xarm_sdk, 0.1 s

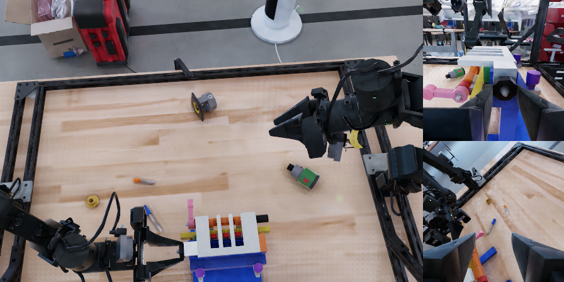R 50 -152 285, 12 89 -44, 74 -37 -55, 42. L -138 55 142, 0 -100 -6, -100 0 2, 26. Camera -271 -10 904, 44 -3 -90, -8 -100 -1
right.set_servo_cartesian([49.7, -152.5, 284.8, -128.6, -44.8, 21.8])
right.set_gripper_position(445)
left.set_servo_cartesian([-138.4, 55.0, 142.0, 158.6, -86.2, -68.8])
left.set_gripper_position(273)

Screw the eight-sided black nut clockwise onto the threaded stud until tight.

right.set_servo_cartesian([49.5, -152.5, 285.0, -128.5, -44.8, 21.8])
right.set_gripper_position(454)
left.set_servo_cartesian([-138.1, 54.9, 142.1, 159.1, -86.2, -69.3])
left.set_gripper_position(196)
